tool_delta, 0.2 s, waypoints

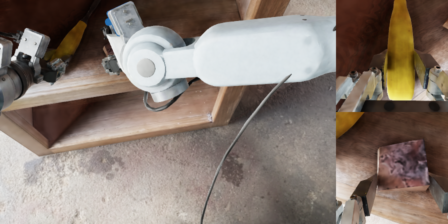R -99 725 399, -27 84 47, 87 0 49, 61. L -229 716 397, 27 69 67, 92 2 -39, 32. Camera 1212, 0 94 35, 100 0 0

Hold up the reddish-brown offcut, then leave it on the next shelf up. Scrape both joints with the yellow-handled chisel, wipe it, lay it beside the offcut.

R502502500500501500459 L498499501500500500468
